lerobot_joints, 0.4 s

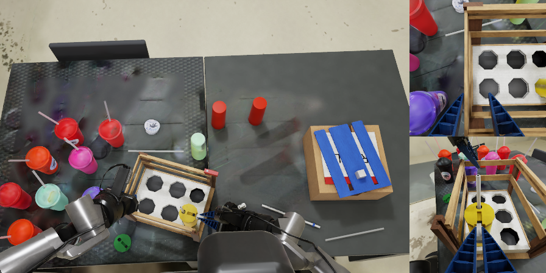R joints -2 -41 32 -130 122 -44 56, 262 34 169, 28 84 -47, 95 -32 -1, 7. L joints -22 95 -39 -136 -128 -45 -138, 340 275 176, 47 -16 -87, -31 -95 0, 36. Camera 67 30 1308, 38 -1 -92, -3 -100 -1
{"right_j1.pos": -2.4, "right_j2.pos": -40.6, "right_j3.pos": 32.0, "right_j4.pos": -130.4, "right_j5.pos": 121.8, "right_j6.pos": -43.9, "right_j7.pos": 56.1, "right_grip.pos": 7, "left_j1.pos": -22.3, "left_j2.pos": 95.0, "left_j3.pos": -39.0, "left_j4.pos": -136.2, "left_j5.pos": -128.3, "left_j6.pos": -45.4, "left_j7.pos": -137.6, "left_grip.pos": 36}

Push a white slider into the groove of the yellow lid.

{"right_j1.pos": -3.4, "right_j2.pos": -39.5, "right_j3.pos": 32.5, "right_j4.pos": -128.9, "right_j5.pos": 121.4, "right_j6.pos": -43.5, "right_j7.pos": 55.6, "right_grip.pos": 0, "left_j1.pos": -22.3, "left_j2.pos": 95.0, "left_j3.pos": -39.0, "left_j4.pos": -136.2, "left_j5.pos": -128.3, "left_j6.pos": -45.4, "left_j7.pos": -137.6, "left_grip.pos": 35}
